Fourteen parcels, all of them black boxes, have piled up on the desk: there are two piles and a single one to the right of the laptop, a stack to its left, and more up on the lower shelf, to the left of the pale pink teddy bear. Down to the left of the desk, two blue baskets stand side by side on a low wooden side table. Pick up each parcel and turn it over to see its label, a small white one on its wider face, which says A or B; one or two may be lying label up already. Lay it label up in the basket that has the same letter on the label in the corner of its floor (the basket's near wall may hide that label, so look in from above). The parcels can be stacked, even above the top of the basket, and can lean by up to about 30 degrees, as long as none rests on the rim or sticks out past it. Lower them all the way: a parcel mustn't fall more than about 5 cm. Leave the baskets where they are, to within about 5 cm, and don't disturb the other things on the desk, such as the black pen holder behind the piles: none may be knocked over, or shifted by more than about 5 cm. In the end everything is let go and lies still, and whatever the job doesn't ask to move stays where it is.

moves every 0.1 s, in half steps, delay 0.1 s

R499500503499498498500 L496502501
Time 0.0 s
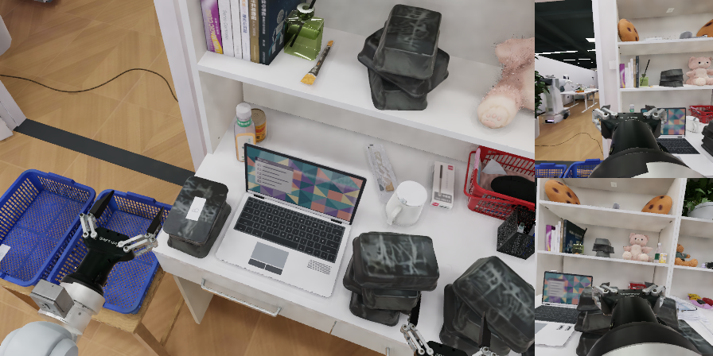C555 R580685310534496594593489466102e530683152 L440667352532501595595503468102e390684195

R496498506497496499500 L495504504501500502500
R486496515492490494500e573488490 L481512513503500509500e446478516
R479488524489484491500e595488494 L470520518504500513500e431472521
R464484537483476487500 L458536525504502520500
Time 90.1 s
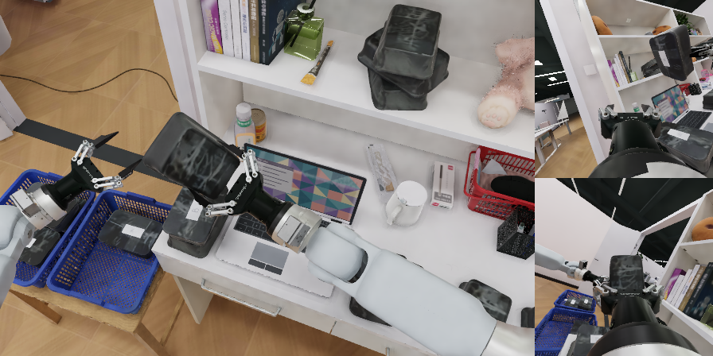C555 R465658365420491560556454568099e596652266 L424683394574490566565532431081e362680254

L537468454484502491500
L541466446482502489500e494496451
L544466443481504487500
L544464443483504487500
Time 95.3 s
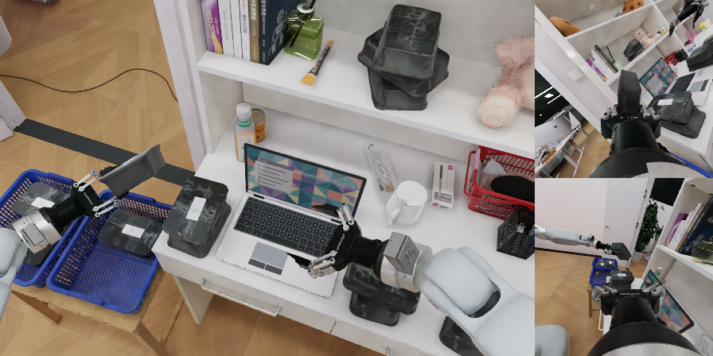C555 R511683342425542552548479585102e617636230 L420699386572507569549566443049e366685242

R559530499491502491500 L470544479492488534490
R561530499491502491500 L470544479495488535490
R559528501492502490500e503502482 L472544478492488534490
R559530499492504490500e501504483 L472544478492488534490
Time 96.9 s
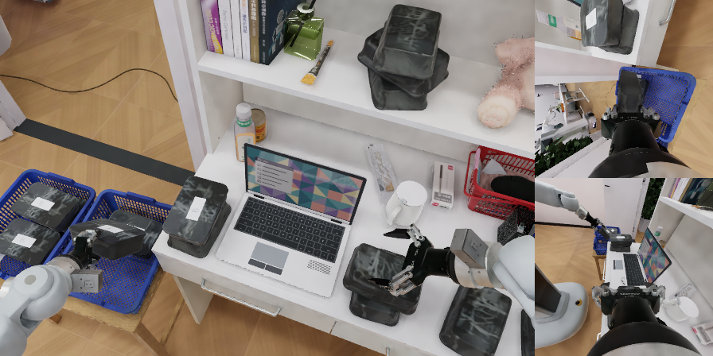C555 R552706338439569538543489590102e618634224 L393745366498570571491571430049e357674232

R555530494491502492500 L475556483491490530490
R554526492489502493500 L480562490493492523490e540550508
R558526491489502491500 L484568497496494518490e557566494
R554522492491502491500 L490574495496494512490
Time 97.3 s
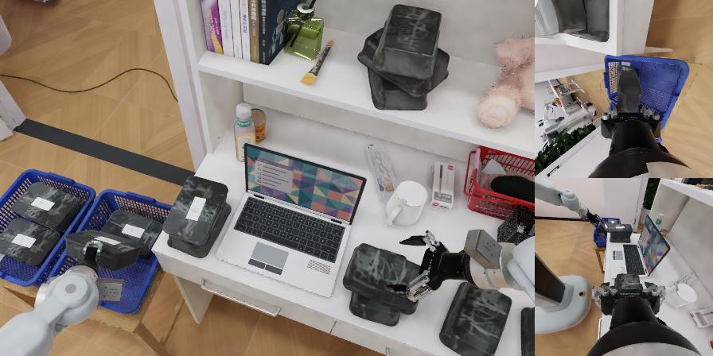C555 R562712336443575533543492590102e618634225 L388756363479571567481564426049e361680237

R552522491491502492500 L487568500497496511490
R547520490491502492500 L489558504499496509490e553546495
R538514494494502494500 L492546501498496507490e558546483
R528510495494502496500 L492538501499496504490
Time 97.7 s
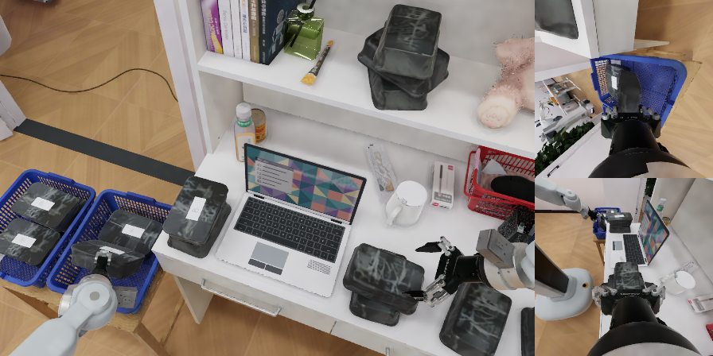C555 R571716333447580529543496590102e618634226 L387769363472571565478561424049e371689237

R527510493494502496500 L489530506499498504490
R526510496495502497500 L492528503e543528490
R522508497497502497500 L496524501499498504490e553532482
R518506498 L496520499
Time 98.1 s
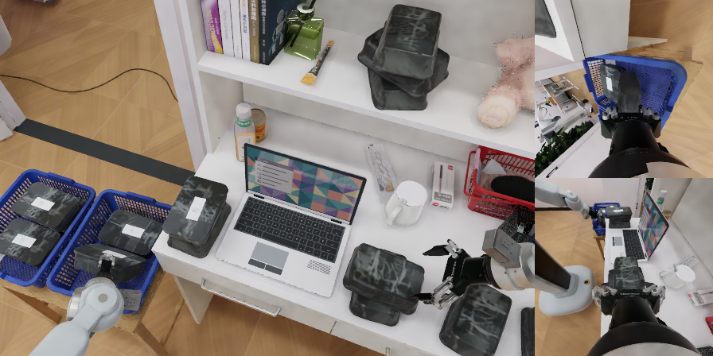C555 R576718332449582526543498590102e618633226 L387776363469571564477559423049e378694235

R512502498 L495510504
R514504497497502499500 L493508504e528514490
R516504497495500497500 L495510504e538520487
R516504499 L496514501501498502490
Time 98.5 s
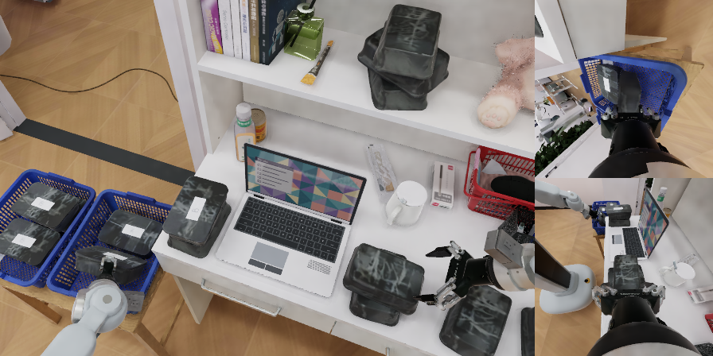C555 R577719331450583525543499590102e618633226 L387778363468571563477559423049e384697234

R515504499e499508498 L493514504
R512504498e499510496 L497508503
R506502498 L497504499e519508494
R506502498 Le519508494
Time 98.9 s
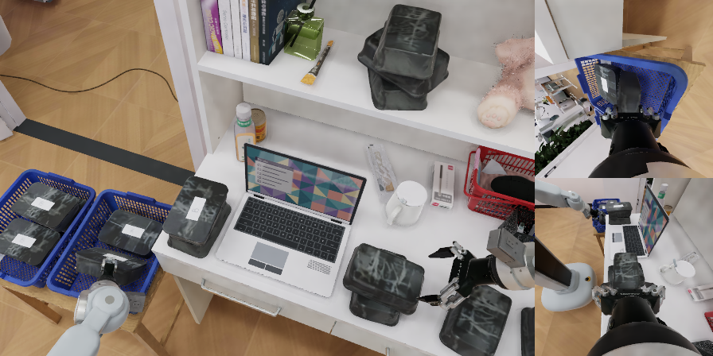C555 R579719331450583524543499590102e618634227 L386780363467570563477559422049e387699233

R506502498
R506502498 L495498504
R506502498 L497498503
R504502499
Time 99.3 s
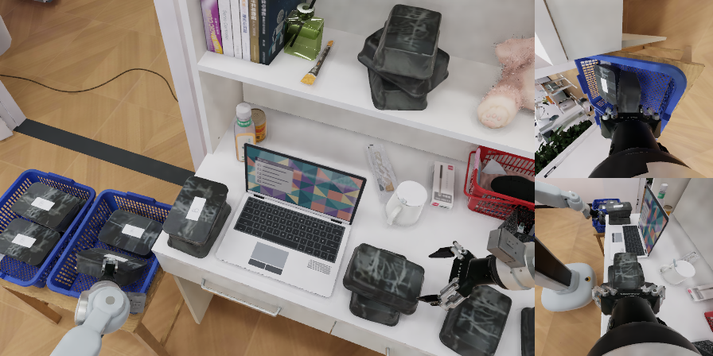C555 R579719331450583524543499590102e617634227 L386781363467570563477559422049e389700232

hold
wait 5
R498500501 L501502502
R495502504 L501502504
R471516514499500498500 L506510517508500499490
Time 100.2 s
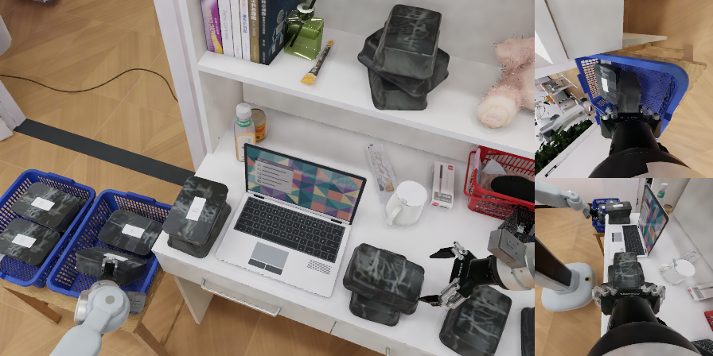C555 R580719331450583524543499590102e617635227 L386780364467570563477559423049e390700233

R447528524 L510516530516500497490e534516501
R446522516 L505520515509498497490e529512499
R453520511 L500514506504498499518
R453524518498500501500 L499506511504500499518
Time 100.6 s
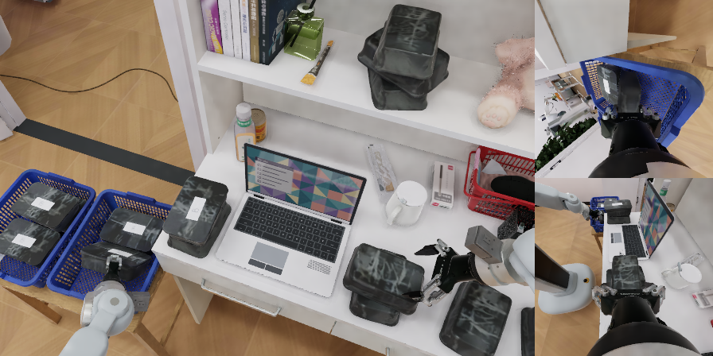C555 R573724335452584525544499590102e616637231 L388783368468566569478565427049e394702233

R454524513 L499500504502500499515
R467522509 L496498493498500501505
R482524504 L493482479492500501500
R488528502 L490468470487500504500
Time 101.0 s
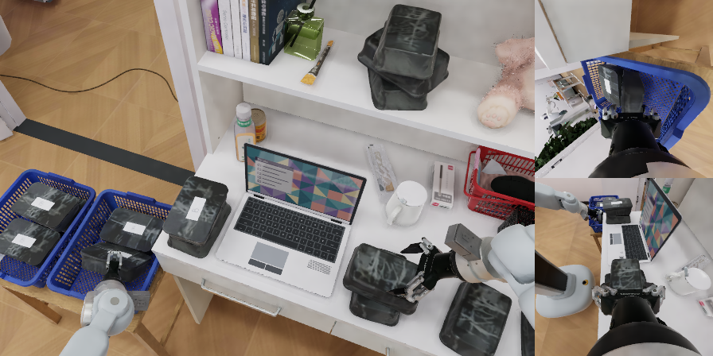C555 R566728338452584524544499590102e615639235 L387783368468566568478565427065e393702233

R492528501 L488444470487500504500
R492526501 L491438467485502501500
R492516501 L494450481492502501500
R494510500 L499446492498502494517e488490483
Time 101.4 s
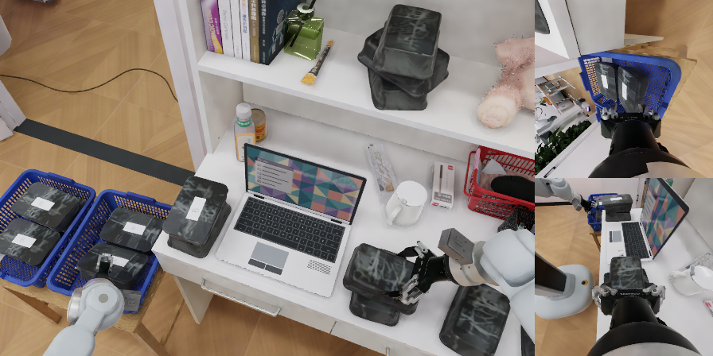C555 R566733338451584524544500590102e614641236 L385773361467572561477557421065e387698230

R494506502 L504438488497504486517e482486477
R494506502 L500446494501502489511
R494500502500498500460e496510501 L510448505505504484500
R496496499500498500460 L523450505508508472500
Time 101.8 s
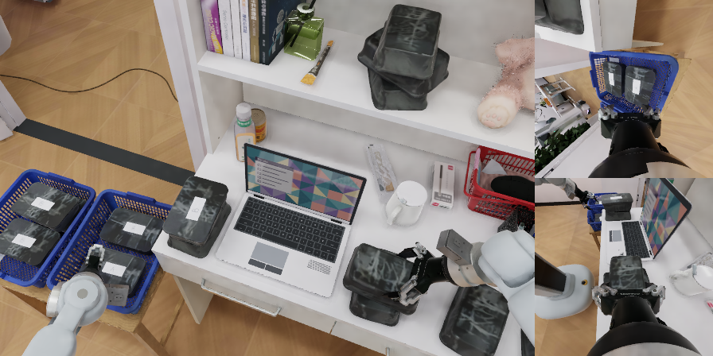C555 R565734338451584524544500590101e614641237 L386763359475575561480558421081e384696226

R492478503500500500460 L519440513513508470500
R491462503500500500460 L525446511515506468500
R478444510503498501460 L529450511514506466500
R466438513 L528452509512508466500
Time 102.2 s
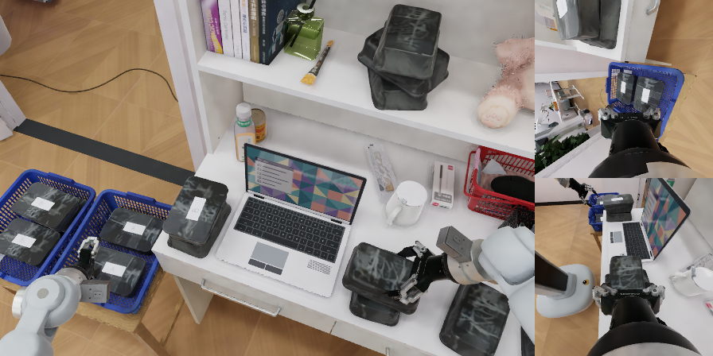C555 R564730338452585523544500590100e614641236 L392752362497573568491568427081e383694221

R441440520508498506490 L525452511512506466500
R425444523514498510490 L527452510512506466500
R423450515517498513490 L523462507509506472500
R429456509517498513490 L515470506509504478500
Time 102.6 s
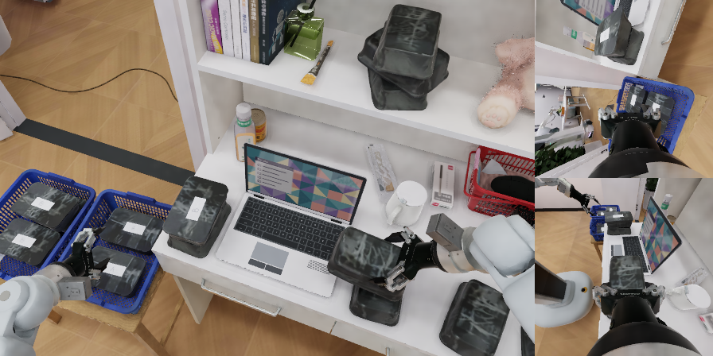C555 R553719342448580529544496590100e615640236 L399742364518564574506575434081e384693217

R435460507517498513490 L515474506508504478500
R455472504511498509490 L509488501502502487500e493496498
R455472504511498509490e498516488 L507486502504502488500e493496498
R442462511517500513490e497520486 L516478505506504481500
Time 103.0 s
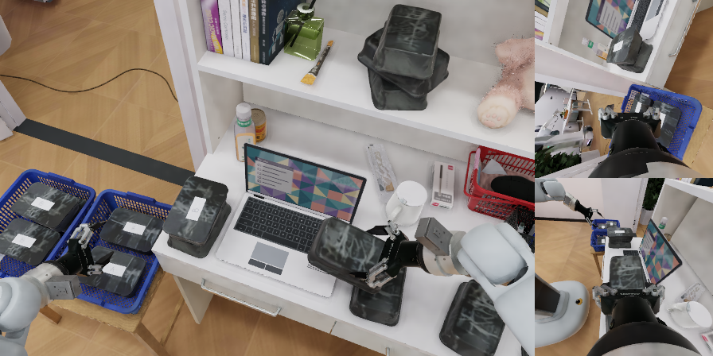C555 R543712344442573536544490589100e615642233 L402736366529557577514577438081e384693217

R431456508520498515490 L515476506506504479500
R452472501511498509490 L509486503504502486500
R453470503512498511490 L509484503506502485500
R442460509517500513490 L518476504506504479500
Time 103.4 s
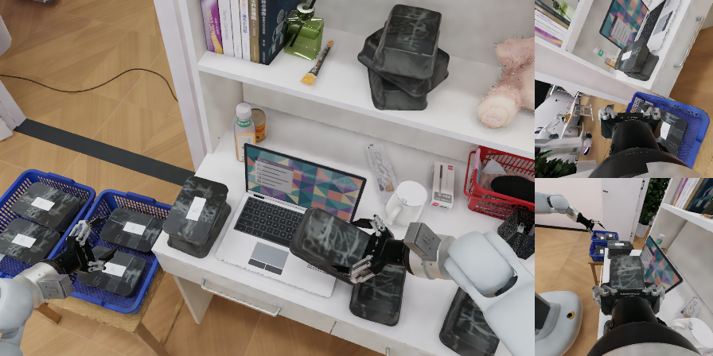C555 R533706346437564544545484588100e615645231 L405731367538549578522577441081e384693217

R433456508518498515490 L517474507506504479500
R450468502512498511490 L510484505504504486500
R449470504514498510490 L509486503504504486500
R437460508517498513490 L515478506506504481500
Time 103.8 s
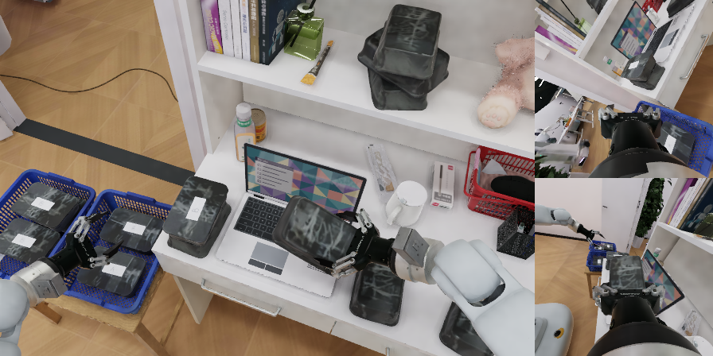C555 R523699348433554551547478585100e614647230 L409726368546540579531576443081e385694218

R429456507518498515490e487534506 L517474507508504478500
R446468503512498511490e489528504 L510486505504502486500e495498504
R446468503512498511490 L509484508504502486500e489498510
R441458511519498513490 L516474511504506480500
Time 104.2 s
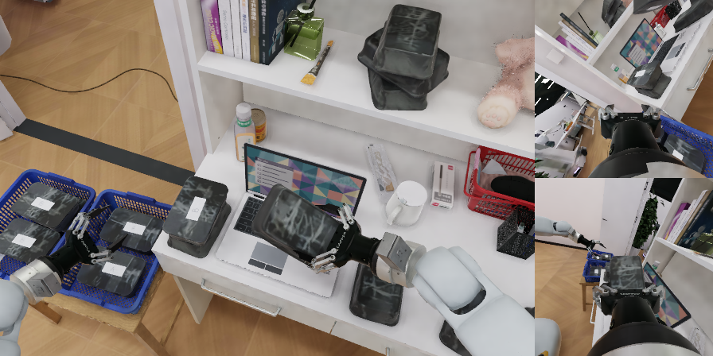C555 R513693350429542556549473583100e612652231 L411721369553530580540575446081e386695219

R429454509520496515490 L518472515503506478500
R449470504512498511490 L512482511502504487500
R436456511517496513490 L515468527500508481500
R413436523525494519490 L520444546499512471500
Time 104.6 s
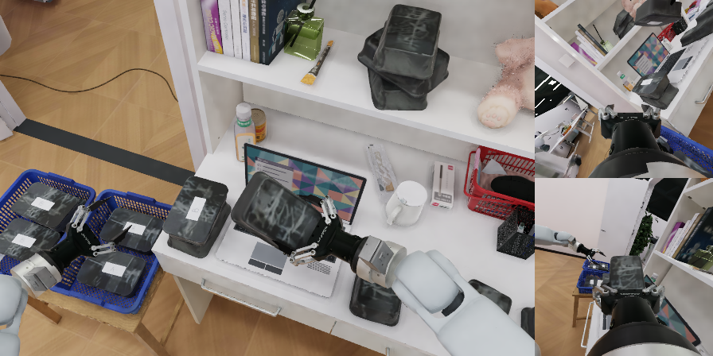C555 R502685352426529560551467580100e609657234 L415715373559519578548569447081e384695224

R398430528527492525490e453564549 L516432562499514466500
R403432532527494525490e443568551 L517436564495514466500
R406432534527494525490 L514438567494514468500
R406430534527494523490 L514434567495514466500
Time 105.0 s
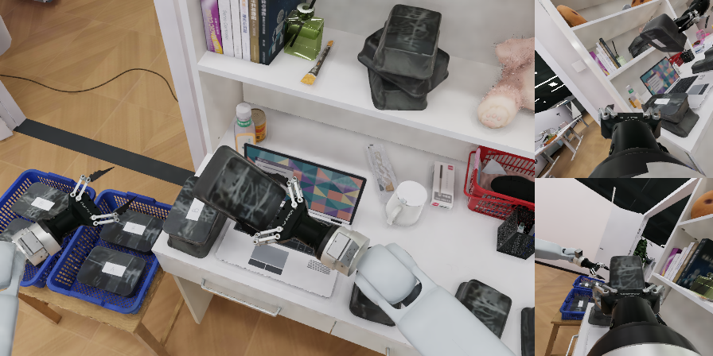C555 R483671358420505560553460574100e601667244 L419699385570504572558556441081e381696240

R416440532523494520490 L511444559496512470500
R423446528521494518490 L510454554496510474500
R449466519515498512490e449532532 L506472536494508483500
R470480510509498508490e468522517 L503486520497504491500e495492529
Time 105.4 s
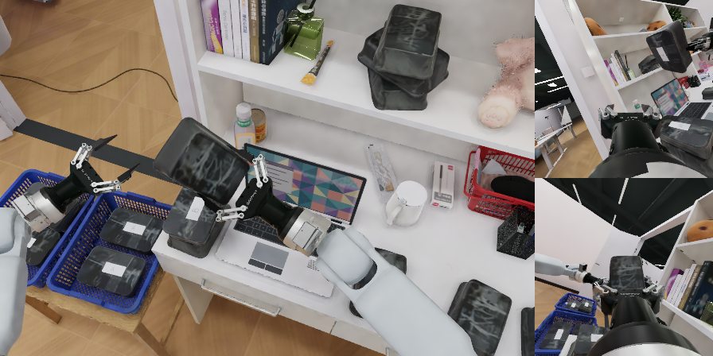C555 R467660364419485556556455569100e589675254 L421686396575489566563542435081e381695257

R487488504504498505490 L503498508
R494492502 L503504501
R497494499
R497492499
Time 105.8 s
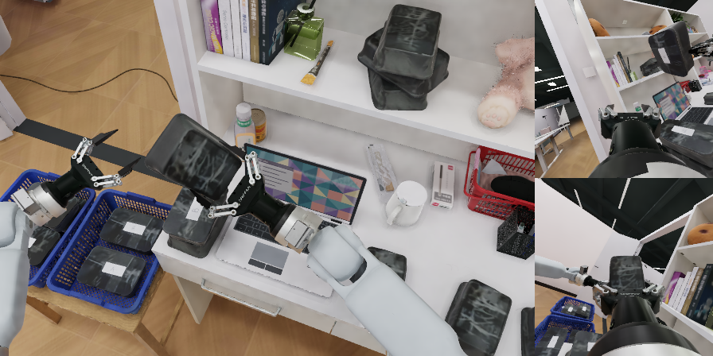C555 R465659365419482555557454568100e586677256 L422685398575488565564539433081e380695260

R497492499
R496492499
R496494499
R497496499
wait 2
L503498497497502499500
L506496492
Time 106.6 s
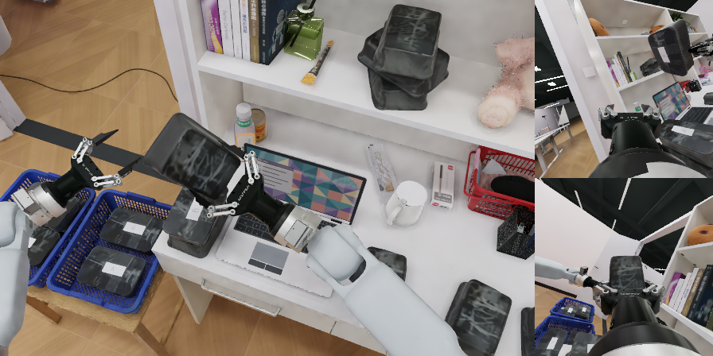C555 R464658365419481555557454568100e586677256 L422685398575488565564538433081e380695259

L520484472489500493500
L533474453480500490500
L537470452484502491500
L537464452486502490500
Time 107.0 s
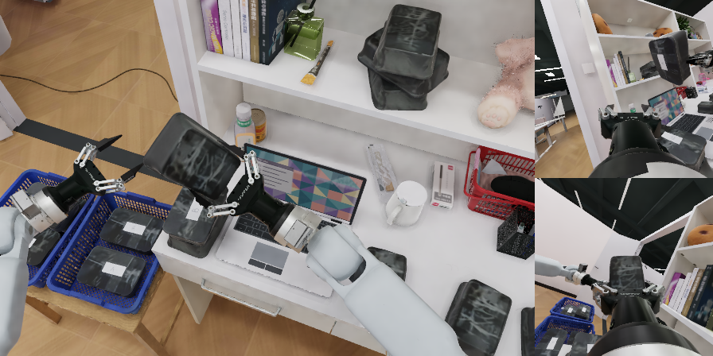C555 R465658365419481555557454568100e586677256 L426682392575491565565528429081e380695253

L538466449481502487500
L540464444481502487500
L540464444482502489500
L542464444482502489500
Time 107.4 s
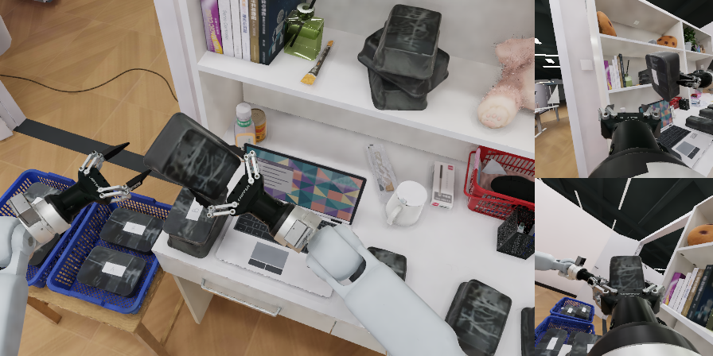C555 R465658365419481555557454568100e586677256 L433676382575494566566511426081e380696243

L540462444482502489500
L540464444481502487500
L539464445481502487500
L539466445482502489500
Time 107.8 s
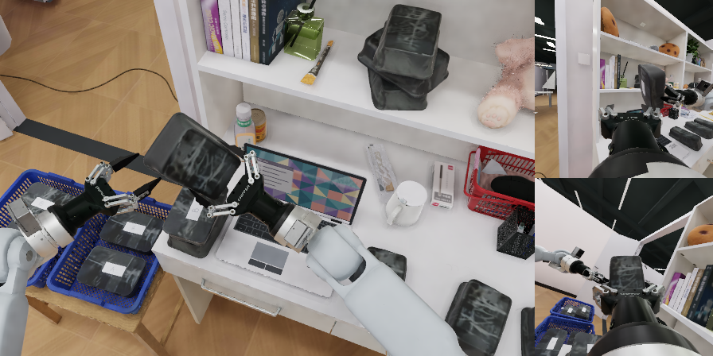C555 R465658365419481555557454568100e586677256 L442670371576497565565494424081e382696235

L539464445482502489500
L540464444481502487500e492488463
L539466447482502489500e482480464
L554478471485502492500
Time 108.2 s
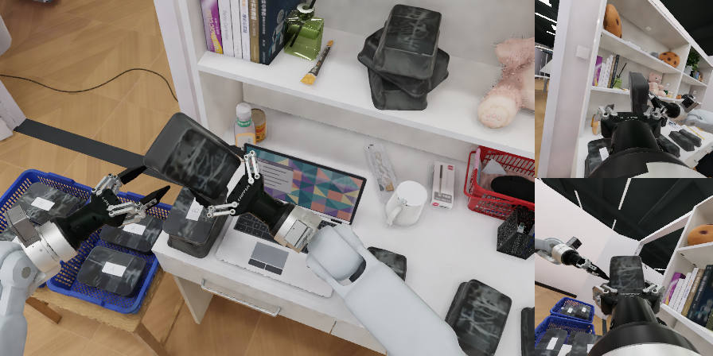C555 R465658365419481555557454568100e586677256 L449663360576499565563476426081e383696229

L566478497487502494500
L546484499492502496500e477490518
L534490512e454478522
L537506528
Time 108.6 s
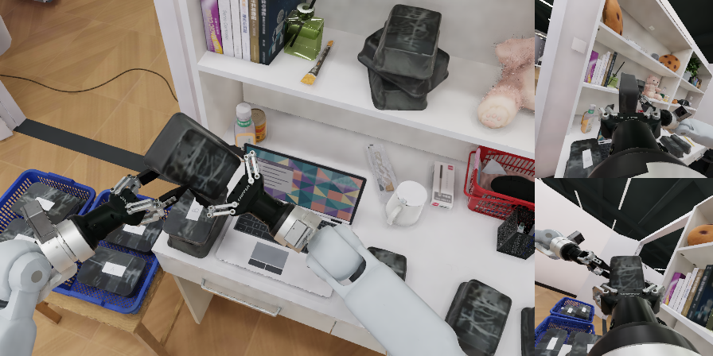C555 R465658365419481555557454568100e586677256 L459659359576501564561468428081e381695231

L530504521
L515502512e465478516
L504502505500500500460e462474506
L502506499500500500460
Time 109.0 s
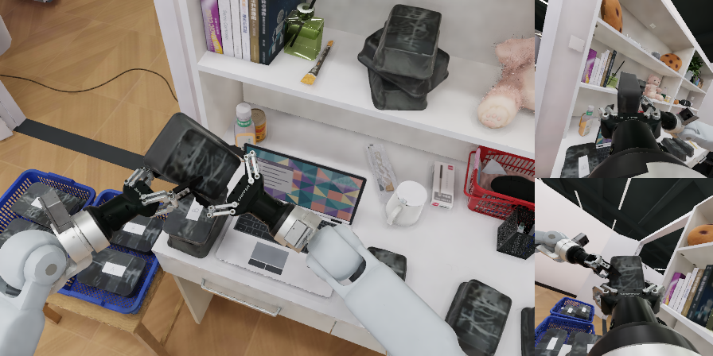C555 R465658365419481555557454568100e586677256 L464659363577501564561468428076e376693236

L500504500500500500460
L500502500500500500460
L499502498498500501460
L499502498498500501460
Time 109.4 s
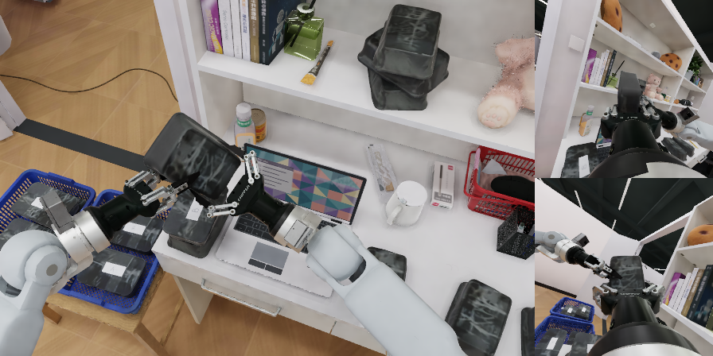C555 R465658365419481555557454568100e586677256 L464660363577501564561468428049e374692236

L500502500500500500460
R502498499498500501514
R504498499 L498502501
R511492488 L491506509e458468508
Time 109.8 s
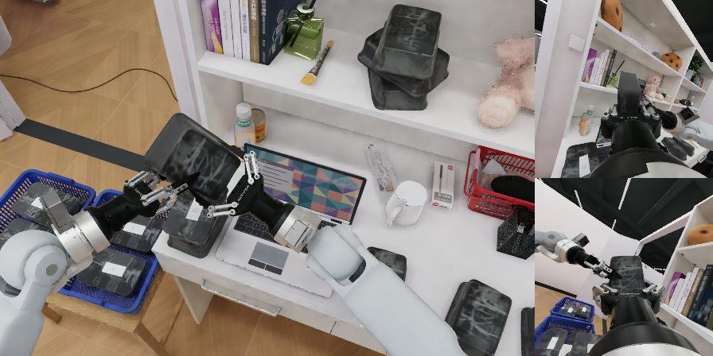C555 R464658365419481555557455569101e586677256 L464660363577501564561468428049e373691237

R521494480 L482508521e448458515
R540502470496506499500 L465524535507498508490
R554510461490510501500 L454530541512496511490
R546512466491508503500 L459528535509496509490
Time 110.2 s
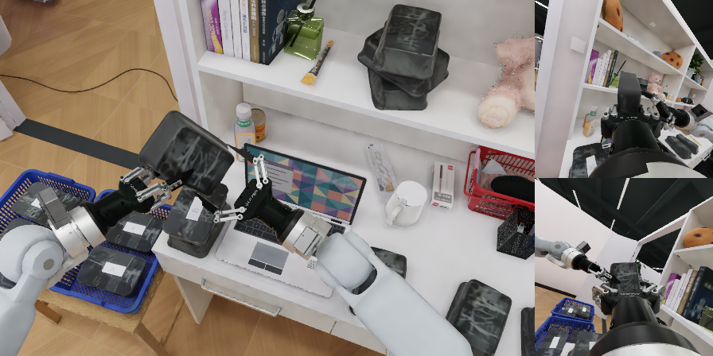C555 R470656360420481557559456568101e590676251 L459663367576501565562473427049e367685238

R546522474487512504500 L460524526515494512490e481480500
R554538480480518504500 L458524525522494516490e481480494
R558546477477518506500 L457530523523494520490
R558544477477518506500e516508429 L455530523523492520490
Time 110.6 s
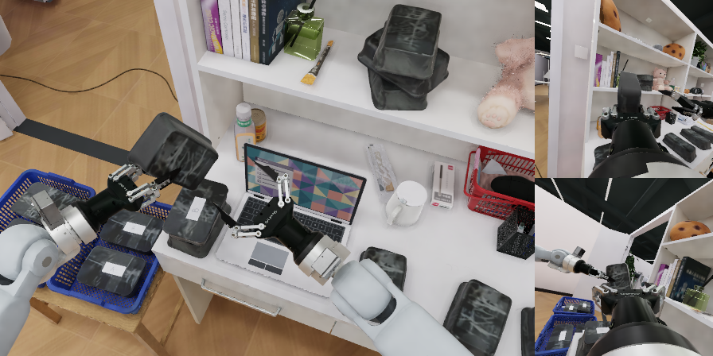C555 R481661356427485567567465565101e597676239 L451668373574500567567489427049e364682238

R558546478479520505500e514506430 L456528521525494517490
R558544478477520508500 L457528523525494517490
R558546477477520506500 L455530523523492518490
R558544478479520505500 L459530522523494518490
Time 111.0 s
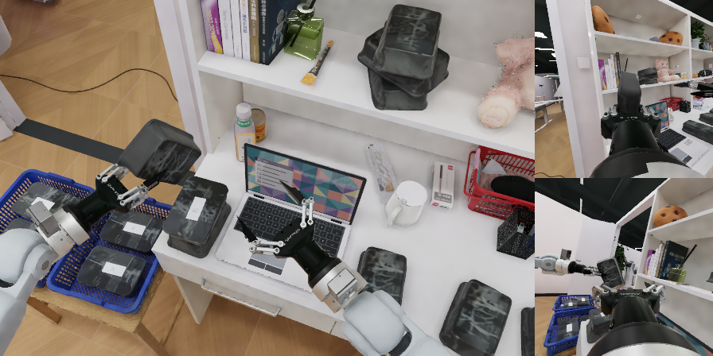C555 R493669352439493579578479559101e600676226 L443674377571497571570513430049e363681237

R556546477477518506500 L459532522523494520490
R558546477477518506500 L457532523523494520490
R558544477479520505500e508490447 L455528523523492518490
R558546477479520505500e504492450 L455528523523492518490
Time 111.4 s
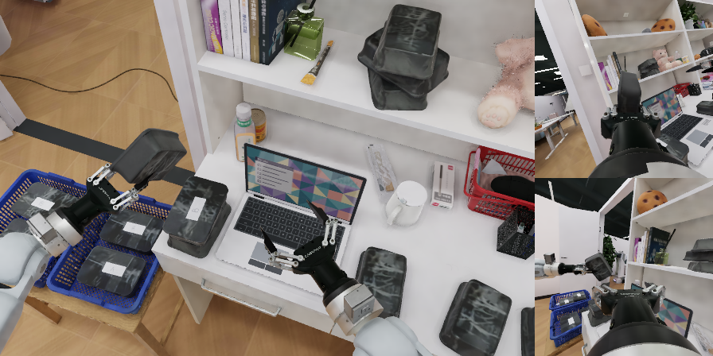C555 R505677349451504587586492549101e603672216 L435681381568495573569535437049e363682237

R556546477477518506500 L457528523523494518490
R558546478476518504500 L455528523523492518490
R558544478479520505500 L458534520516490518490
R558546477479520505500 L465540514513490519490
